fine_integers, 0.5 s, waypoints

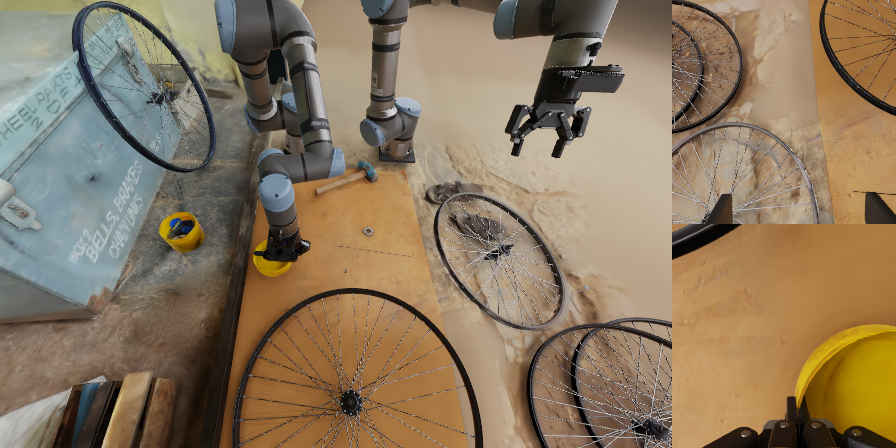R 630 -162 83, 0 0 -100, 1 -100 0, 3. L 534 405 447, 47 2 -88, 1 -100 -1, 88. Camera 1025 -19 831, -58 -1 -81, -6 100 3
62952,-16249,8325,-31393,-86,-29,322,53422,40530,44656,-30305,-132,-7638,8759

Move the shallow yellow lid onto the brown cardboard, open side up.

62740,-15301,4278,-31385,-96,-42,344,53431,40540,44663,-30296,-128,-7647,8760
